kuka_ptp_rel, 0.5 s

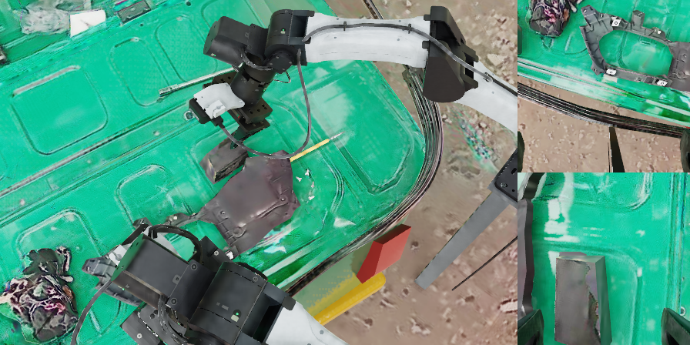R joints 32 147 139 -57 -22 -44, 471 51 85, 14 53 -84, 98 -19 5, 74. L joints 13 78 98 -84 6 12, 275 353 304, 44 0 -90, -2 -100 0, 98. Camera 68 428 1118, 26 -31 -91, -77 -64 0

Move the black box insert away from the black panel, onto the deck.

R: PTP_REL {A1 0.64, A2 -1.61, A3 -4.53, A4 3.50, A5 0.28, A6 0.55}
R: GRIP(74.3)
